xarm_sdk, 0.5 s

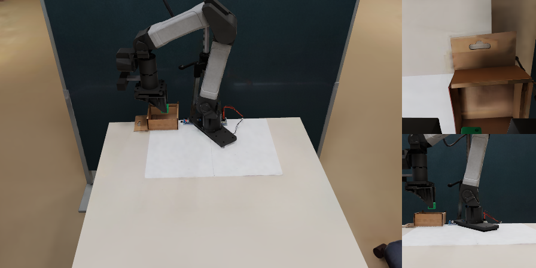R 117 -112 84, -2 1 -100, -62 -78 0, 20. Camera 649 816 787, -47 -64 -61, -80 59 0
arm.set_servo_cartesian([117.4, -112.4, 84.3, 179.9, 1.1, -38.3])
arm.set_gripper_position(235)

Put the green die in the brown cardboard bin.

arm.set_servo_cartesian([98.1, -128.0, 39.6, 180.6, 1.6, -35.4])
arm.set_gripper_position(0)
